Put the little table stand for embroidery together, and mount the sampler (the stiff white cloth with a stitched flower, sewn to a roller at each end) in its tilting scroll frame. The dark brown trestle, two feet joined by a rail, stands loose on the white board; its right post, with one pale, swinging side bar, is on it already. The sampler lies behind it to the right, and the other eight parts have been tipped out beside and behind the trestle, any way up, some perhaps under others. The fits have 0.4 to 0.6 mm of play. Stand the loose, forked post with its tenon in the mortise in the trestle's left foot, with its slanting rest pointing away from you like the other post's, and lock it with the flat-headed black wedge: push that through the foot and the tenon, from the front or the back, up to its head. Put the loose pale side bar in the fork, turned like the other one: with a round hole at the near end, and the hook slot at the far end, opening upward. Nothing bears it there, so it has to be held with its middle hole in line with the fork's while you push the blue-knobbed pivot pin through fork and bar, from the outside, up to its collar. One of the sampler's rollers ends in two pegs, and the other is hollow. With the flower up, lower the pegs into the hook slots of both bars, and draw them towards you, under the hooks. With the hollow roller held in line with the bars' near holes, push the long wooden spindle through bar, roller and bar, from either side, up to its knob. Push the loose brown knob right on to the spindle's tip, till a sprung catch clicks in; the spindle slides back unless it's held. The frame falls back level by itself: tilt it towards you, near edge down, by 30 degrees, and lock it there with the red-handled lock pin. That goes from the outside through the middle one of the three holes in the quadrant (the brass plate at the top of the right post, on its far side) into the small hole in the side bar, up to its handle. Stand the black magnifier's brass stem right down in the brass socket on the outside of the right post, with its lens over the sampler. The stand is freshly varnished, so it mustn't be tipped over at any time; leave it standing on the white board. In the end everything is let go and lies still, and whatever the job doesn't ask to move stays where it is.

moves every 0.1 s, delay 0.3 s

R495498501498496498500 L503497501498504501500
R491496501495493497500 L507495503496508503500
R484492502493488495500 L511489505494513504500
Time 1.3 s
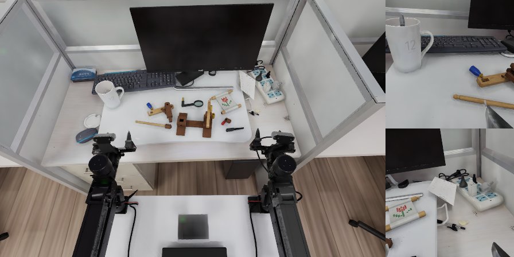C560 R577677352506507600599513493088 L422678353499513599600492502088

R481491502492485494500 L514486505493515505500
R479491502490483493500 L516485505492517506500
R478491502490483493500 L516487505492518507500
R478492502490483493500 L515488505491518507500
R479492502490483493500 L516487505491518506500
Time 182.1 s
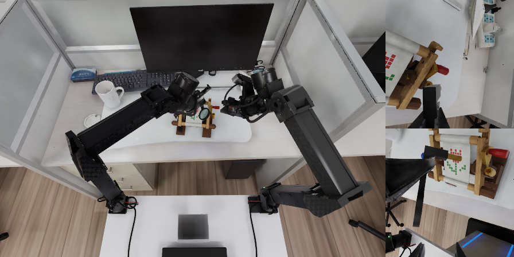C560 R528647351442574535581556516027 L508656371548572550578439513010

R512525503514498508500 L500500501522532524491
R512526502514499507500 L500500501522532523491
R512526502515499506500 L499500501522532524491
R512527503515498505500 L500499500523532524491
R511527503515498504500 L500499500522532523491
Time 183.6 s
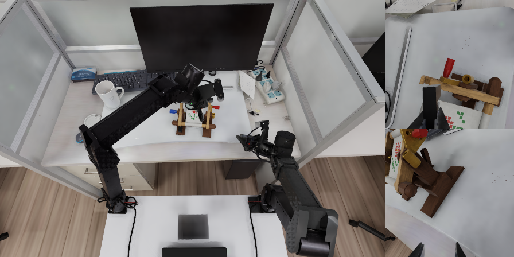C560 R547690353432534565570555545027 L514656373549578539519535408010

R498499499 L502516493482509501491
L500511493487507501491
L499509493492504500491
L499507494496503500491
L500506497497502499491
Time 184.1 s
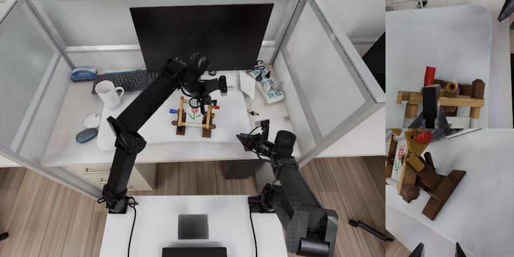C560 R547689353432533565570554546027 L518662374550586513506512401010

L501503498498502498491
L500505498498502498491
L501505498
hold
L501496499
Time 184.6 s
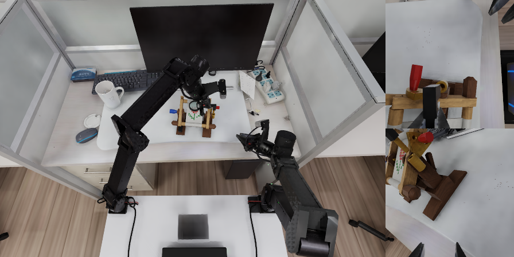C560 R547689353431533565570554547027 L517667373549587504502503400010

L500495499
L500495499
L500497499
hold
hold
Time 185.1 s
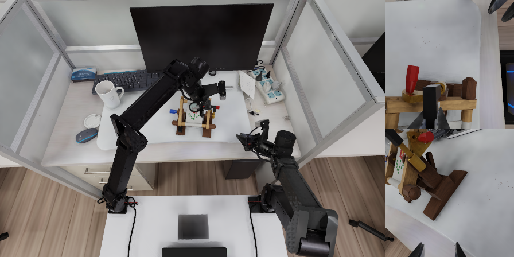C560 R547689353431533565570554547027 L517669372549587503501502400010

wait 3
L499502500499499499491
L498503500
L499504500
L500505500
L500504500
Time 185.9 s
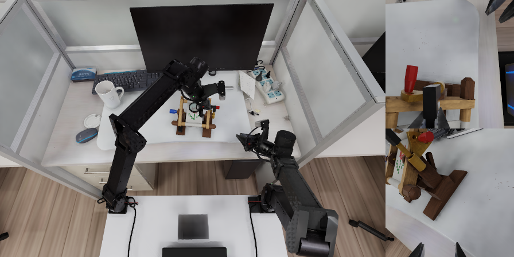C560 R547689353431533565570554547027 L517669372550586502501502400010

L500503500
hold
hold
hold
hold
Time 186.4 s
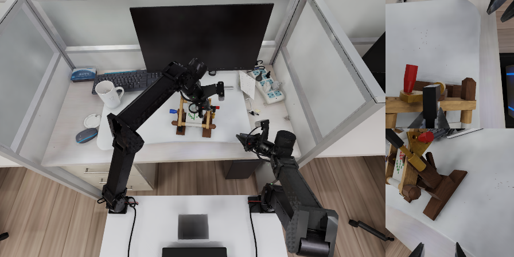C560 R547689353431533565570554547027 L517670372551586502501502400010

hold
L499503500
L499506500499499500491
L499508500
L500507500
L500504500
L499504500
L500505500
L499503500
L500503500
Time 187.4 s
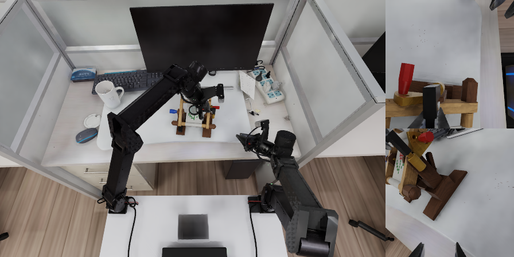C560 R547689353431533565570554547027 L517673372551586502502501400010

L500504500
L500504500
L500503500
L500503500
L500503500
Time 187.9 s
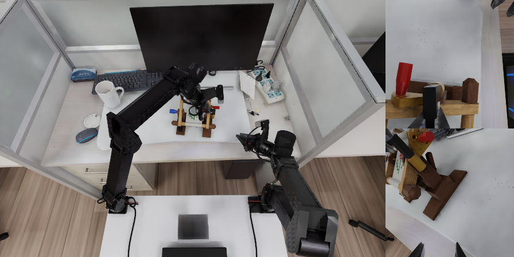C560 R547689353431533565570554547027 L517674372552586502502502400010

L500503500
L500503500
L499503500
L500503500
L500503500
L500503500
L499502500
L499502500
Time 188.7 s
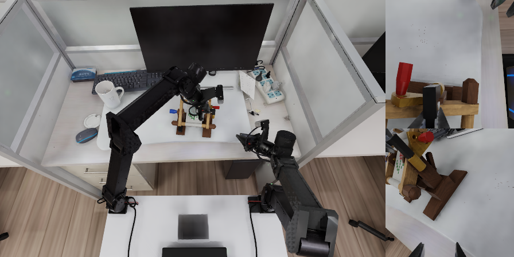C560 R547689353431533565570554547027 L517674372552585502502502400010

L500502500
L500502500500500501517
L499502500500500501517
L500501500500500500514
L500496500
L501495500
L501494501
L501494501
L501496500
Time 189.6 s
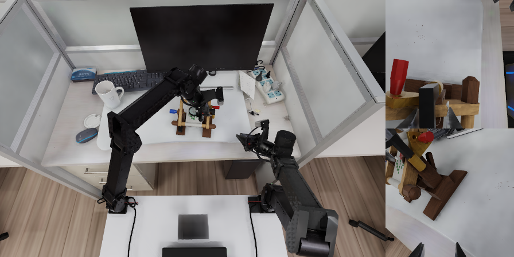C560 R547689353431533565570554547027 L517677372550586502502501400026

L500497500
L497489500
L494481500
L492473499
L490473497
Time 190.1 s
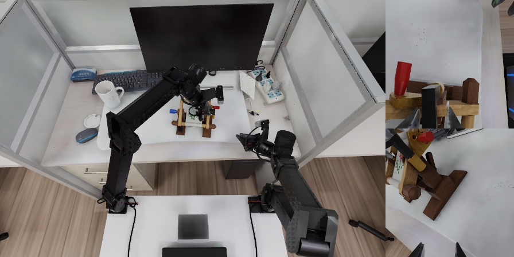C560 R547689353431533565570554547027 L517675372552586503502502400026

L490478496
L490481496497501502500
L493493496497501502500
L496503496497501502500
L499506498
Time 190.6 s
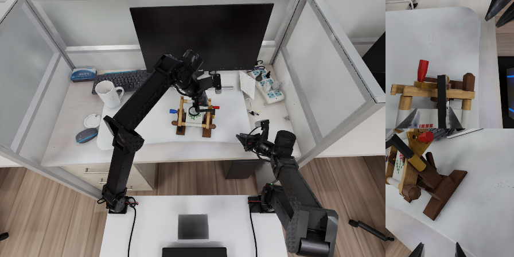C560 R547689353431533565570554547027 L514659373554584505503504400026

L500505499
L500505499
L500505500
L500503500
L500502500
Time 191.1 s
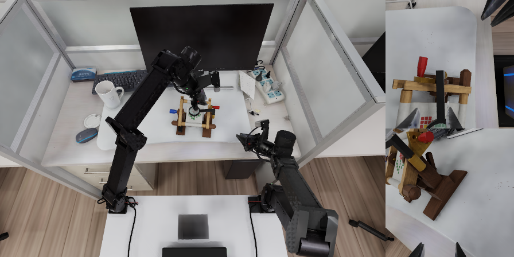C560 R547689353431533565570554547027 L513658372553585503503502400026

hold
hold
hold
hold
hold
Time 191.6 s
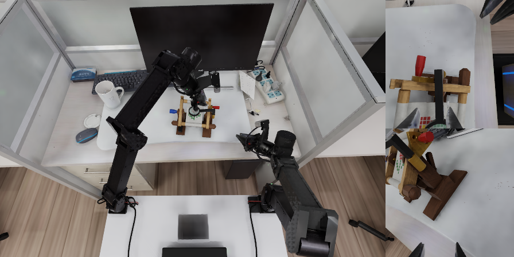C560 R547689353431533565570554547027 L512659372552585502502501400026

hold
hold
hold
hold
hold
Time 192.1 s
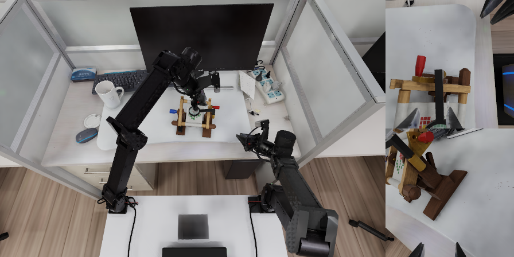C560 R547689353431533565570554547027 L512659372552585502502501400026

hold
hold
hold
hold
hold
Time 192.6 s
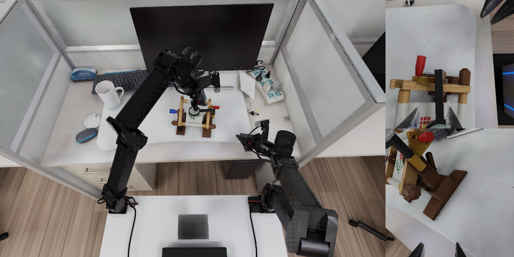C560 R547689353431533565570554547027 L512659372552585502502501400026

done
